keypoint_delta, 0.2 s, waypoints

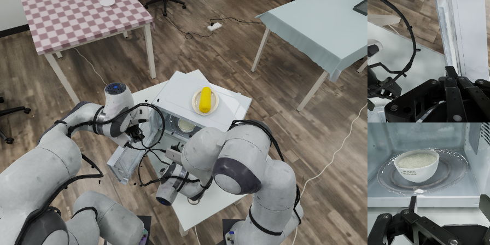R 39 1029 541, 30 29 91, 93 9 -34, 88. L -204 881 492, 3 100 -2, -80 4 60, 0. Camera 1129, 1 83 56, 100 -2 0

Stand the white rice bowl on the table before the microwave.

R480504573486531491499511498 L476440501489499504496500499
